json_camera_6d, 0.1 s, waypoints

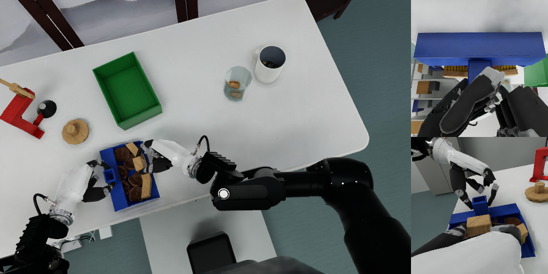R -175 74 729, -87 44 22, -31 -84 45, 37, tips -18 136 187, -13 184 188, -25 143 149, -46 147 143, -68 151 138. L -251 106 740, 72 -8 69, -33 -91 25, 34, tips 44 115 189, 44 187 194, 49 130 148, 69 135 140, 89 138 129. Camera 810, 0 -27 -96
{"right": {"position": [-0.175, 0.074, 0.729], "rotation": [-0.380, -0.327, -0.865, -0.311, -0.836, 0.452], "gripper": 0.037, "thumb": [-0.018, 0.136, 0.187], "index": [-0.013, 0.184, 0.188], "middle": [-0.025, 0.143, 0.149], "ring": [-0.046, 0.147, 0.143], "little": [-0.068, 0.151, 0.138]}, "left": {"position": [-0.251, 0.106, 0.740], "rotation": [-0.605, 0.411, 0.682, -0.334, -0.909, 0.251], "gripper": 0.034, "thumb": [0.044, 0.115, 0.189], "index": [0.044, 0.187, 0.194], "middle": [0.049, 0.130, 0.148], "ring": [0.069, 0.135, 0.140], "little": [0.089, 0.138, 0.129]}}

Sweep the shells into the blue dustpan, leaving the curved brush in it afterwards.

{"right": {"position": [-0.175, 0.074, 0.730], "rotation": [-0.378, -0.328, -0.866, -0.308, -0.838, 0.452], "gripper": 0.013, "thumb": [-0.018, 0.135, 0.187], "index": [-0.013, 0.184, 0.188], "middle": [-0.025, 0.143, 0.149], "ring": [-0.046, 0.147, 0.143], "little": [-0.068, 0.151, 0.138]}, "left": {"position": [-0.251, 0.105, 0.740], "rotation": [-0.610, 0.412, 0.677, -0.331, -0.909, 0.255], "gripper": 0.012, "thumb": [0.044, 0.115, 0.189], "index": [0.044, 0.186, 0.194], "middle": [0.049, 0.130, 0.148], "ring": [0.069, 0.135, 0.140], "little": [0.089, 0.138, 0.129]}}
